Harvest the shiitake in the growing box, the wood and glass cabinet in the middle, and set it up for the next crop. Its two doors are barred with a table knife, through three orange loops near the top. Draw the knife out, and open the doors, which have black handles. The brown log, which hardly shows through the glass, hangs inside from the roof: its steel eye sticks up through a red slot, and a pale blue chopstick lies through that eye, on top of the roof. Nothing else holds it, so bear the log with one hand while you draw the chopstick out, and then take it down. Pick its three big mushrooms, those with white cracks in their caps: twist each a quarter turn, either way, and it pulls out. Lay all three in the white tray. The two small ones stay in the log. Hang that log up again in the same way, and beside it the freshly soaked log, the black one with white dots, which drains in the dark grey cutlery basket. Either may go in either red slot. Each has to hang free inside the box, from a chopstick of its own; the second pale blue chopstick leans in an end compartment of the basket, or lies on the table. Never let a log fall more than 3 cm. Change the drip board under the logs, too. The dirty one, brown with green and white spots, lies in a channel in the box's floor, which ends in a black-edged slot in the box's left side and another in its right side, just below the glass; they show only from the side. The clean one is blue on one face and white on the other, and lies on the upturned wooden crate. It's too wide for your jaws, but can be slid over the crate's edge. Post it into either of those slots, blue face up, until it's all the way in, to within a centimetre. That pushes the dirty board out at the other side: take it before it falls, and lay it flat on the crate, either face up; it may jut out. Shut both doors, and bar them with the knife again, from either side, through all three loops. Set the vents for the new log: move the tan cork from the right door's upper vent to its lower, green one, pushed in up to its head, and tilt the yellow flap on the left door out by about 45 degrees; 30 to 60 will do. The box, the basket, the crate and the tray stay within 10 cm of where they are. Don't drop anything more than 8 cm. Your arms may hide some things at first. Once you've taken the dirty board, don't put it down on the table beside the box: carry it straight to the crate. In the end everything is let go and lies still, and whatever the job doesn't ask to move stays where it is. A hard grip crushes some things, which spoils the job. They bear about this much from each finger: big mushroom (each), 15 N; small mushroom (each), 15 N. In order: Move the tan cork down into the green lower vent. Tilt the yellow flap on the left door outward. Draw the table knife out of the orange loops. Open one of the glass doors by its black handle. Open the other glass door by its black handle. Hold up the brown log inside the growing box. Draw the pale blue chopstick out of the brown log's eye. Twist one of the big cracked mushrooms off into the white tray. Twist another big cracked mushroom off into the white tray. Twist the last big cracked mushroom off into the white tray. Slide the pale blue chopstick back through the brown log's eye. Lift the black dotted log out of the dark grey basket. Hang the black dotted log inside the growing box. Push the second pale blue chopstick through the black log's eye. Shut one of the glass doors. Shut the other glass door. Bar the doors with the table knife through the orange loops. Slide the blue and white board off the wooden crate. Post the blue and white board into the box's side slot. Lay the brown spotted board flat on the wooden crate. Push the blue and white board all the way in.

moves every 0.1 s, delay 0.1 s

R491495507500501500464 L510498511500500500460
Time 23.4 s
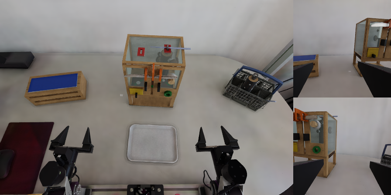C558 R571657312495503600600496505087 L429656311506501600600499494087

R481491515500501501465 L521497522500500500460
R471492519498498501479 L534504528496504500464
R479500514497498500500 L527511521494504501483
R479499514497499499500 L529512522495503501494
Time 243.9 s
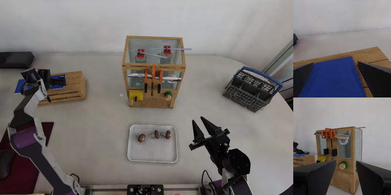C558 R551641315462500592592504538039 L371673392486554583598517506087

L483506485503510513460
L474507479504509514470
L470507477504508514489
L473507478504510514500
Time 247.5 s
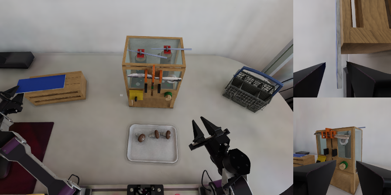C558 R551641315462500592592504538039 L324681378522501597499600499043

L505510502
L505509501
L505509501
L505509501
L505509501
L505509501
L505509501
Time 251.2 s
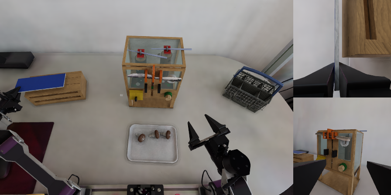C558 R550640315460497592592495540077 L328675376522502597502600498006

R495503502505498492500 L531485483
R495503502505498492500 L535489482
R496504501502498495500 L527492488
R495503501503498495500 L528491488
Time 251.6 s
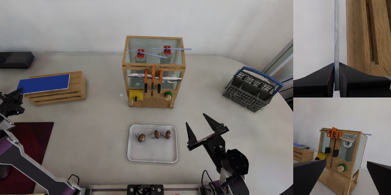C558 R549641315457495590589482541077 L338670370522502598501600498006

R495502501505498493500 L530490485
R494504501504498492500 L536488483
R496504501502498494500 L527491488
R495502501503498494500 L527491488
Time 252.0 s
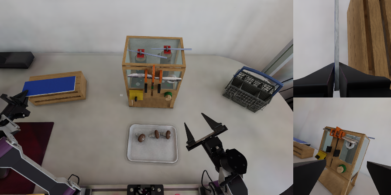C558 R547641315454493589586472542077 L349668364522502598501600498006

R495502501505498493500 L531491485
R495503502505498492500 L536489483
R496504501502498494500 L527491488
R496504501502498495500 L527491488
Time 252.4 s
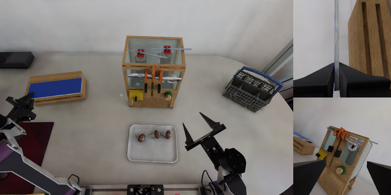C558 R545641316452492587582461542077 L359665359522502598501600498006

R495502501505498493500 L531491485
R495503502505498492500 L537489483
R496503501503499494500 L527491488
R496503501503499494500 L527491487
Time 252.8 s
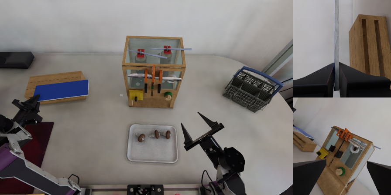C558 R543641316449490585577450541077 L370662354522502598501600498006

R495502501504498493500 L530491485
R494503502504498492500 L536490483
R496503501503498494500 L527492487
R496503501503498495500 L528492487501500501495
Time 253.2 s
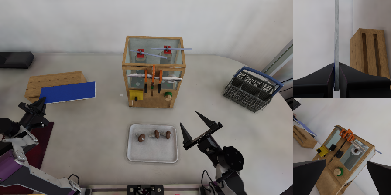C558 R542641316446490584571441538077 L381660349522502598501600498006

R495502501505498493500 L531491485
R495503501505498492500 L538490482
R496503501502498494500 L527491486
R496503501502498494500 L527492487
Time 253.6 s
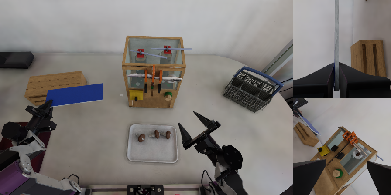C558 R540642316443489581564432536077 L392657344521502598500600498006

R496502502504498493500 L531492486
R495502502505498492500 L537491483
R496501502504499494500 L528493487
R496501501504498495500 L528492487
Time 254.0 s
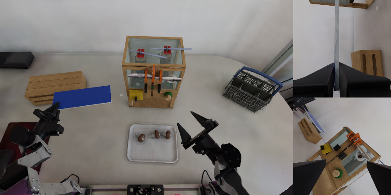C558 R538643316440491580556424533077 L402655339521502598500600498006

R495501501505498493500 L532493486
R495502502505498492500 L539490484
R496501501503498495500 L529492488
R496500501503498495500 L530492489
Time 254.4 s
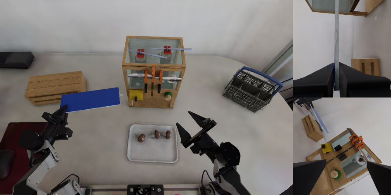C558 R537643317437491578548417529077 L413653334521502598500600498006

R495500501505498492500 L533493489
R495500502505498492500 L540491486
R496500501503499495500 L531492489
R496501501504498494500 L531492490
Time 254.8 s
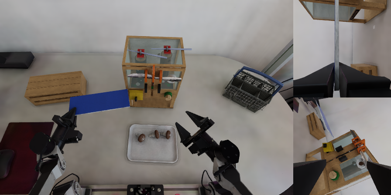C558 R535643317435492576539411524077 L425652331520503598500600497006

R495500501505498493500 L534492490
R494501502505498492500 L542492488
R496500501504498495500 L533492490502503499495
R496501501503498495500 L533493490501503499495
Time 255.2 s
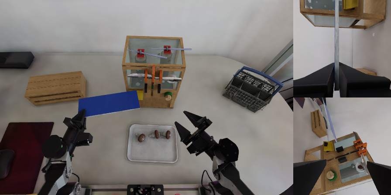C558 R534643317433493574530406519077 L436650328519503598500600497006

R495501501505498492500 L536494491
R494501501505498492500 L544493489501504500495
R495501501503498495500 L534493492502505500495
R495501501503498495500 L533495492501505500495
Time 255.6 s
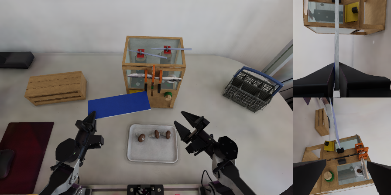C558 R532643317431495572520403512077 L448648325519503598500600497006

R495501501504498493500 L535494493
R494501501504497492500 L542494491500503499495
R495501501503498494500 L534496493500503499495
R496501501503498495500 L529497494500504500495
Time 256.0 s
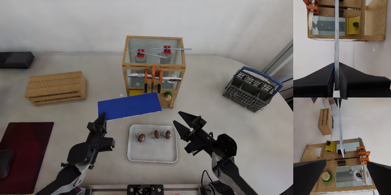C558 R530644318428497570511401507077 L459647322519502598500600498006

R496501501503499495500 L525497495
R497501501502499496500 L523496496
R497501501502499497500 L519496497
R498501501 L516498497
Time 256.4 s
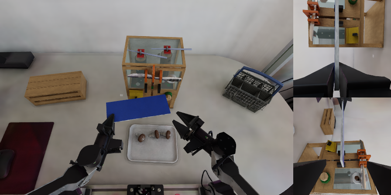C558 R529644318427498568505400503077 L468646321520503598499600498006

R498501501501499498500 L513498497
L511497498
R499500501501499498500 L510497498
R498500500 L510497498
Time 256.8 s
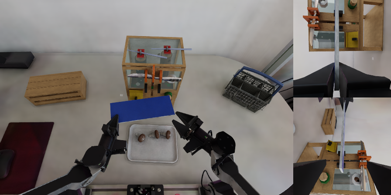C558 R529644318426499568502400501077 L472646320521503598499600497006

R498501500501500498500 L510497498
L508497499
L505498499
L503498499
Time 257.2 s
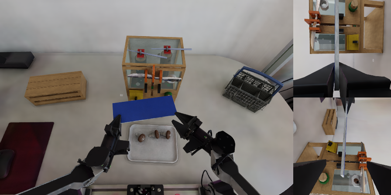C558 R528644317426500567500400500077 L474646320521503598499600497006

L502498499
L502498500
L502498500
L502498500
L501497500
L501497500
L501498500
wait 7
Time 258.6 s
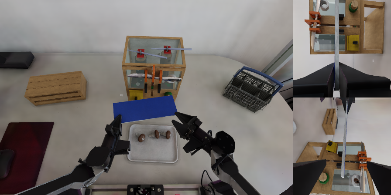C558 R528644318426500567500400500077 L474645320521502598499600498006

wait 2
R491502506499500500492
R483503510498500500492
R486503507498499500485
R488502507499499500485
R488500510499500501485
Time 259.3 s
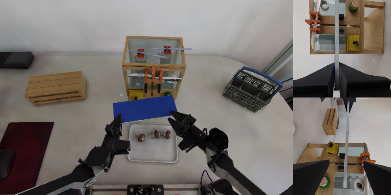C558 R524645320426501568500400502061 L475645320521502598499600498006

R488501510499499501485
R493501506500499500485
R495501505499500500485
R494499505500500501485
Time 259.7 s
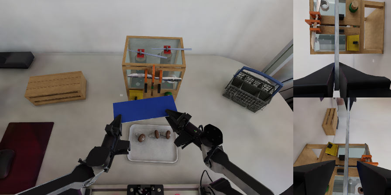C558 R520646323426502567500400502039 L475645320521502598499600498006

R493499505500500501485
R494500505500500500485
R494500505500500500485
R494499506500500501488
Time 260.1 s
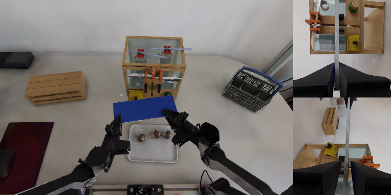C558 R518646325426502568500400502016 L475645320521502598499600498006

R496499504500499501491
R499499501500500500494
R500500500500500500495
R500500500500500501495
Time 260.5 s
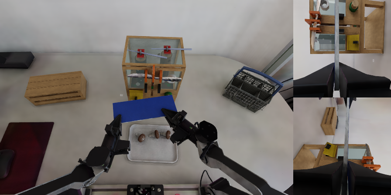C558 R516645327426501567500400502006 L474645320521502598499600498006

R500500500499500501495
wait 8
L501500499500500500533
L501500499500500500533
L498502501500498501523
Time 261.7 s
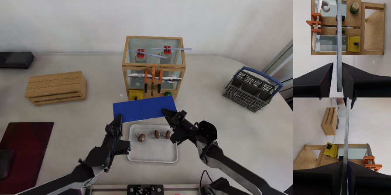C558 R516646327426502567500400503006 L475645319522502597501600498024

R500498500 L496504501499498502505
R500498500 L496505501
R500498500 L496505501499498502500
L496505502499498502500
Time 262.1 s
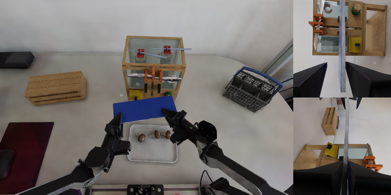C558 R516646327426502567500400503006 L476644319523501597502600499037

L493505490499498502500
L490505477499497502500
R515502501501501500495 L490504474
R530504502501502500495 L492504478
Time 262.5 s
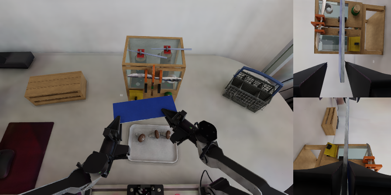C558 R517646327426502567500400503006 L474643314522500598502600499037

R538506502501504499495 L492504481
R527505501500503499495 L494505487
R527505501500503500495 L495509504
R532506501500503500495 L494514518499499503500
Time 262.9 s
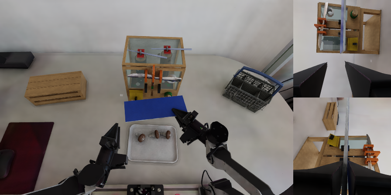C558 R529647328429501570500400502006 L474643308524500597503600499037

R538508502500504500495 L491517526499497503500
R526506501 L491516520499496504500
R527507502499503500495 L491518520498496504500
R532508501499503500495 L493519523498498504500
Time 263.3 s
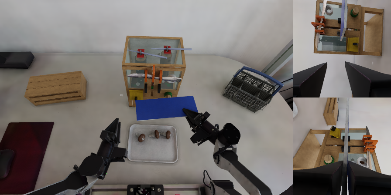C558 R541649328431500572500400500006 L473645314526499597504600500037

R539510503499505500495 L491520527498497504500
R527508502499503500495 L491518520498496504500
R527509502498503500495 L491519520498496504500
R531509501498503500495 L493519523498498503500
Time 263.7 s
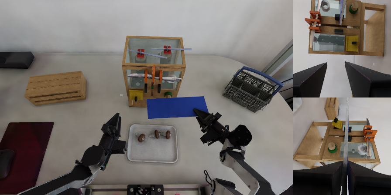C558 R553651329434500575499400500006 L473649322527498596504600501037

R538510503499504501495 L491522527497497504500
R527507503 L491520521497496504500
R528508503498503501495 L492518521498497503500
R532508502498503500495 L493518523498498503500
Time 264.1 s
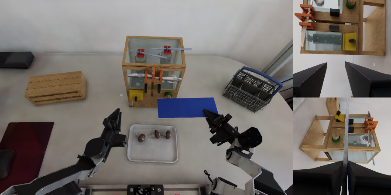C558 R564653330436500577500400500006 L472653329528499596503600500037

R539508503499504500495 L491521527497497503500
R527506503499503501495 L492518520497497503500
R527508504499503501495 L492519520497497503500
R531509505499502501495 L492518523498498502500
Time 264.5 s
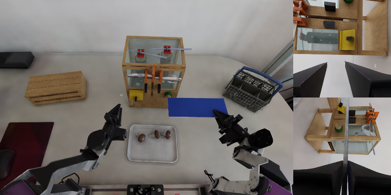C558 R576655331439500580499400500006 L471656337529499596503600500037

R538511507499504501495 L491521527498497503500
R526508505 L491519520497497503500
R522511512 L492519520497497502500
R523514519499501501495 L492518524498498502500
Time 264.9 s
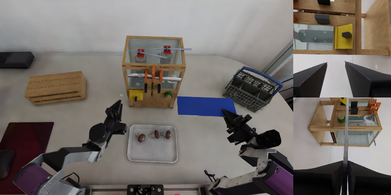C558 R588658333442500582498400499006 L471660344531499595502600500037

R527517524 L492520528498498502500
R518513516 L491518520497497502500
R511513520 L492518519497497502500
R508515528 L492518522498498502500
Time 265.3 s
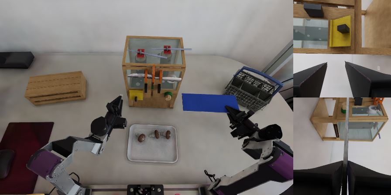C558 R595662341443500582499400500006 L470664352532499595502600500037

R508518534 L491520527498498502500
R505514523 L491518520497497502500
R503514524 L492517519498497501500
R503515530 L493518522498498501500
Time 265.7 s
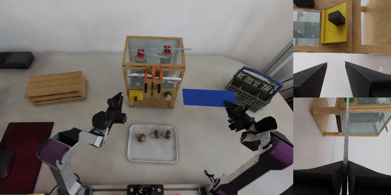C558 R598667351443500582499400500006 L470667360533499594502600501037

R502518535 L491521526497498502500
R501515524 L491518520497497502500
R500514525499499501495 L491518521498497501500
R501513528 L492519523498499501500
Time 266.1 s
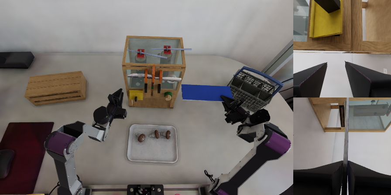C558 R598672362443500582500400500006 L469670367534498594502600501037

R500513528 L490520524497498502500
R500512520 L490517519497497502500
R499508515 L492516516497497501500
R498506512 L492516515498498501500
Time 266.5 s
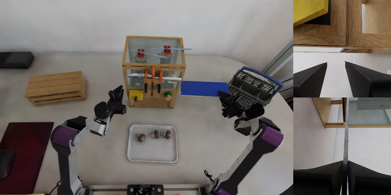C558 R598676371443500582500400500006 L469673374535498594502600501037

R497504510 L492516514498498502500
R497504508 L491515512497497502500
R498504507 L492513510497497501500
R499503506 L493512509497498501500
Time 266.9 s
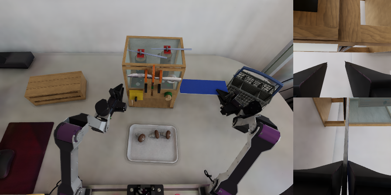C558 R597677375442500582500400500006 L468675379536498593502600502037

R498503506 L493513509498498501500
R498503506 L492513510498497501500
R498504505 L492513508497497501500
R499503503 L492510505497497501500
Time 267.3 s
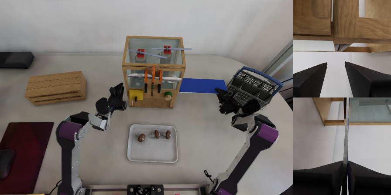C558 R597678377442500582500400500006 L468677381536498593502600502037

R500503501 L492509503498497502500
R500502501 L493509502498497502500
R500502501 L493509502497497501500
L493508502497497501500
L493508501498497501500
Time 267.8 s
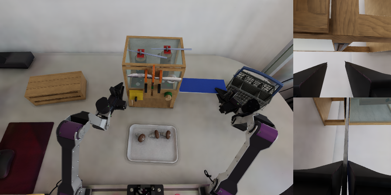C558 R597678377442500582500400500006 L468677382536498593502600501037

L493508501498497501500
L493508501498498501500
L493508502498498501500
L492508502498497501500
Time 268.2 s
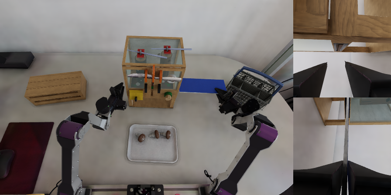C558 R597678377442500582500400501006 L468677382537499593502600501037

L492508502498497501500
L493508502498497501500
L493508502498497501500
L493508501498497501500
L493508501498497501500
L493507501498497501500
L493508501498497501500
L493508502498497501500
L493507502498497501500
L493508501498497501500
L493508501497497501500
L493508501498497501500
L493507501498497501500
L493508502497497501500
L493508502498497501500
R497500499501499500495 L492509502498497502500
R494500499 L491510503497496502500
R492500498 L490511504497495502500
